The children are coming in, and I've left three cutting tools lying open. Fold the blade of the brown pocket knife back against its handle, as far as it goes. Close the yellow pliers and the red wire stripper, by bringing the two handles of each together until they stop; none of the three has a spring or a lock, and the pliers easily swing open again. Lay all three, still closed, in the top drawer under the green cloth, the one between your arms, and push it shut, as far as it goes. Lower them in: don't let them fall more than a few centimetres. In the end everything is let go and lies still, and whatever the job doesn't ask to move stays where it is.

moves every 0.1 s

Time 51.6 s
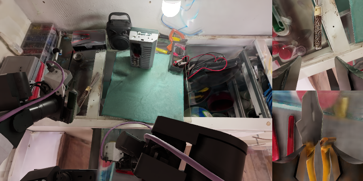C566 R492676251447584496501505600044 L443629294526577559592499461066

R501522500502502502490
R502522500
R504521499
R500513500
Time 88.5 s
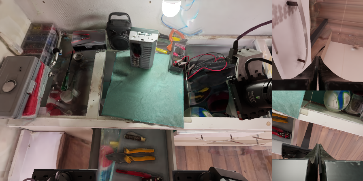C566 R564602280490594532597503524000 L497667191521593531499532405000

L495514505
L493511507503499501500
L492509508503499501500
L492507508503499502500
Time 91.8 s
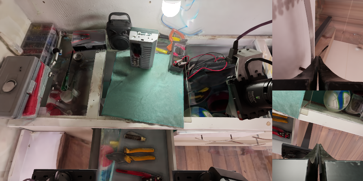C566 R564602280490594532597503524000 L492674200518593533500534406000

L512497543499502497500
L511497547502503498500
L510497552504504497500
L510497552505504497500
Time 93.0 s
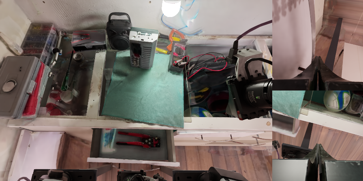C566 R564602280490594532597503524000 L492674240515594531504531405000

L511496550504507496500
L513497549503507495500
L515496549503507495500
L516496546504507495500
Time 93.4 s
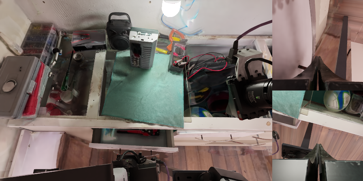C566 R564602280490594532597503524000 L490675253513594530503530405000

L518496542504507494500
L519496532504507494500
L521496528504506493500
L522496526504506493500
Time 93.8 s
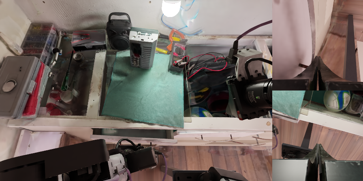C566 R564602280490594532597503524000 L489675260513595530500530405000

L523496526504504492500
L524496527504503492500
L524496527505503492500
L524496524505503492500
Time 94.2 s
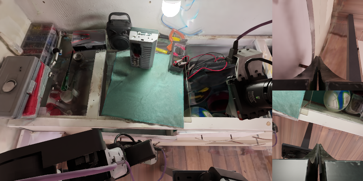C566 R564602280490594532597503524000 L489674263513595528499528404000

L524496524506503492500
L524497524506502492500
L524497526505502492500
L524497524505501492500
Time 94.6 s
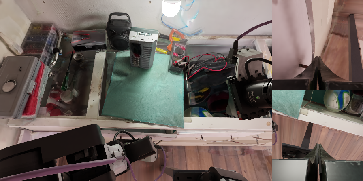C566 R564602280490594532597503524000 L489674265513595528498528404000

L524497522506502491500
L524497519506502492500
L523497517506502492500
L523497517505502492500
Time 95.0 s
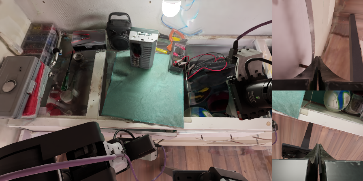C566 R564602280490594532597503524000 L489674266513595528498528404000

L523497517505502491500
L523497516505501491500
L523496515505500491500
L522495512505500492500
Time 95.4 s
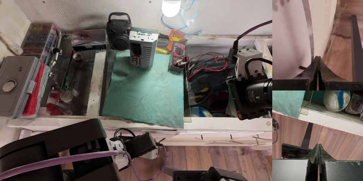C566 R564602280490594532597503524000 L491675268515595529497530405000

L518495509504500493500
L513496507503500494500
L511497506503500495500
L510497506503500495500
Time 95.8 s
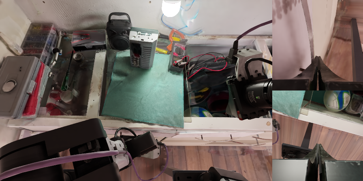C566 R564602280490594532597503524000 L493675269517594529497530405000

L508497506503499496500
L508497506503499496500
L507497506503499496500
L507497506503499496500
L507497506503499497500
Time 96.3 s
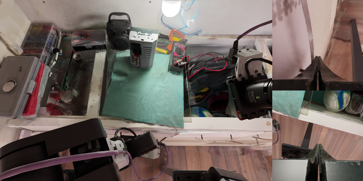C566 R564602280490594532597503524000 L494675269518594529497530405000

L506497506504499497500
L506497506504499497500
L506497506504499497500
L506497506504499497500
L506497506504499497500
L506497506504499497500
L506497506504499497500
L506497506504499497500
L506495502504499497500
L506493497504499497500
L505485486504499497514
L502478474503498498508
L495468464501497500520
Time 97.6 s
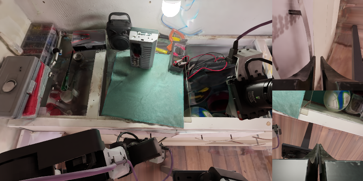C566 R564602280490594532597503524000 L501670267527590534497536407011

L486462458499496503513
L469467449495495510526
L457473445492495516517
L453475448492494518525
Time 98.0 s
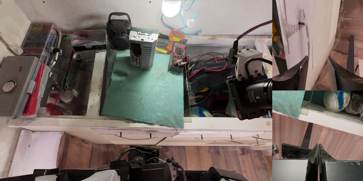C566 R564602280490594532597503524000 L507655255536586536500539408041

L452474451493494518516
L451480461495494518516
L449487471496494519507
L449498484497494519500
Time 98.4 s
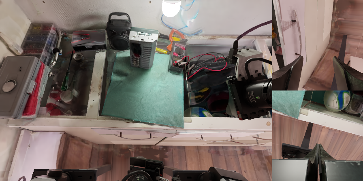C566 R564602280490594532597503524000 L507646244536587534500536407059

L451503491497495519500
L456505494497496517500
L461504494497497515500
L464503494497498514500
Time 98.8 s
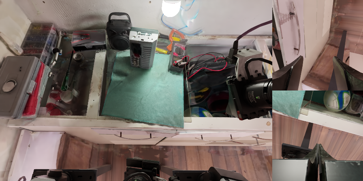C566 R564602280490594532597503524000 L504646244532588534502536407059

L465503493497498514500
L466503495498499513500
L469504495498499513500
L473504496498500512500
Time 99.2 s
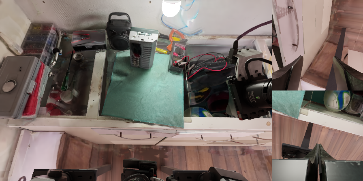C566 R564602280490594532597503524000 L501646243528590534503534406059

L476505498499500511500
L480504500500501509500
L485503500500501507500
L490502501500501505500
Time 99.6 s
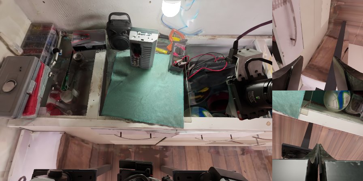C566 R564602280490594532597503524000 L497647242522592533500533406059

L493502501
L497502501
L498501501
hold
L499501501
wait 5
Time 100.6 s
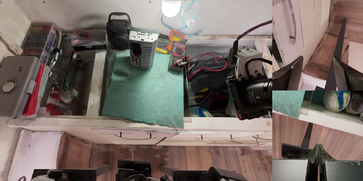C566 R564602280490594532597503524000 L496647242520592533499533406059

hold
hold
hold
hold
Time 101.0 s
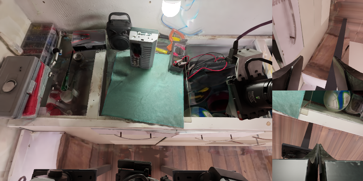C566 R564602280490594532597503524000 L496647242520592533499533406059

hold
hold
hold
hold
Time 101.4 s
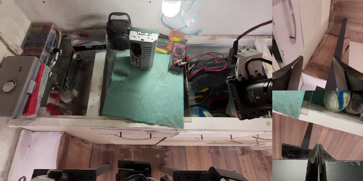C566 R564602280490594532597503524000 L496647242520592533499533406059

hold
hold
hold
hold
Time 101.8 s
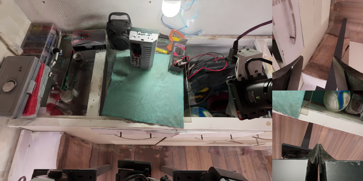C566 R564602280490594532597503524000 L496647242520592533499533406059

done
